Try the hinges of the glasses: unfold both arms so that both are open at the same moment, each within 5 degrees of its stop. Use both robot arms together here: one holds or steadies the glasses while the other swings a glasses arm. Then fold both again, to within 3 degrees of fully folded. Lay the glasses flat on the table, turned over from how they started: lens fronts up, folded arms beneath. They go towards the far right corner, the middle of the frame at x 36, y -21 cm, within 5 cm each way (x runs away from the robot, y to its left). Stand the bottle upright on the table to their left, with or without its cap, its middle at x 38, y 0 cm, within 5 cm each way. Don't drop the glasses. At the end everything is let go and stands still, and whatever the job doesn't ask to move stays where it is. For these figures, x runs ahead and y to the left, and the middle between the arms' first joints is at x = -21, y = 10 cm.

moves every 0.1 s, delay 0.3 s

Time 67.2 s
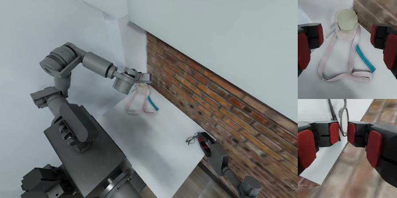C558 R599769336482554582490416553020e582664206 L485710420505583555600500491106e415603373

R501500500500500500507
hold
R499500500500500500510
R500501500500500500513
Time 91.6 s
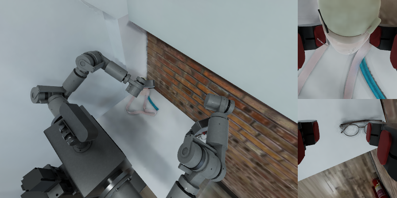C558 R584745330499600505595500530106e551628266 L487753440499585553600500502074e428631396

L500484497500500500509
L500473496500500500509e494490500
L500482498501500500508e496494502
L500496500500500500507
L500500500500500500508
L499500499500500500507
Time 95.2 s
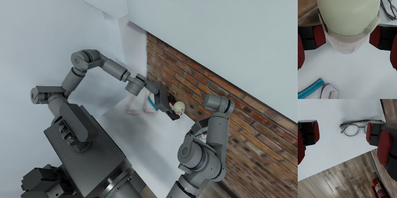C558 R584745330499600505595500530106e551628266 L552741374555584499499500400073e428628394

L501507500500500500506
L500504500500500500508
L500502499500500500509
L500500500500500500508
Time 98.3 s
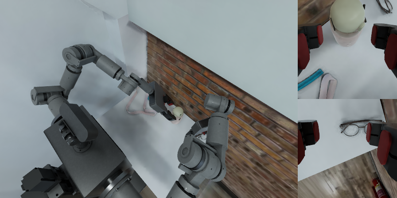C558 R584745330499600505595500530106e551628266 L542734372555584499497500400106e421619395

L498496500
hold
hold
hold
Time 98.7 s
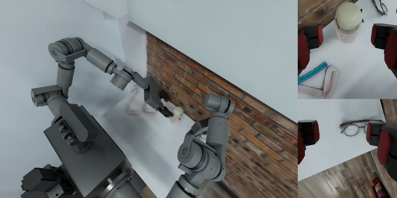C558 R584745330499600505595500530106e551628266 L537724373555583499498500400106e413610394

hold
hold
hold
hold
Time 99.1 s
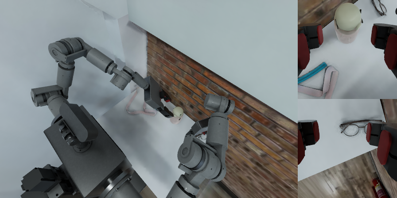C558 R584745330499600505595500530106e551628266 L537724372555583499498500400106e413610394

hold
hold
hold
hold
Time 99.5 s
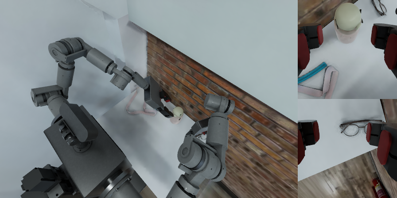C558 R584745330499600505595500530106e551628266 L537724372555583499498500400106e413610394

hold
hold
hold
hold
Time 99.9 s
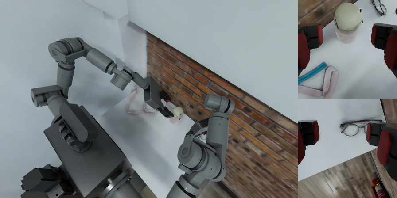C558 R584745330499600505595500530106e551628266 L537724372555583499498500400106e413610394

done
